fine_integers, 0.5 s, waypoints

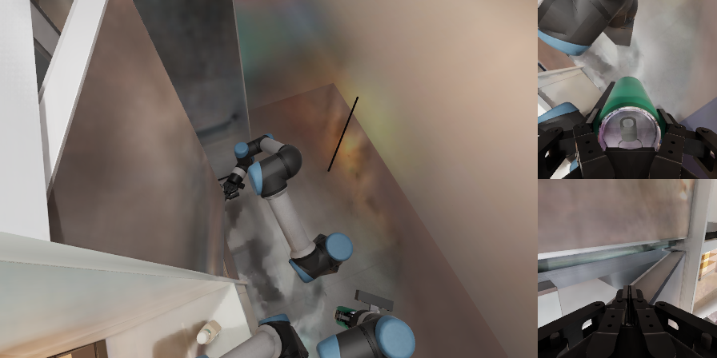R 592 -261 265, 2 100 7, -100 2 1, 1. L -73 -12 651, 0 0 -100, -99 -12 0, 59. Camera 200 10 1546, 16 -35 -92, -91 -42 0
59154,-26080,26544,-11398,11667,12344,125,-7311,-1155,65132,-23552,20787,-96,5883

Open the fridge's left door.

58536,-26615,26645,-11385,11681,12339,2,-7336,-1166,65152,-23549,20809,-106,1879
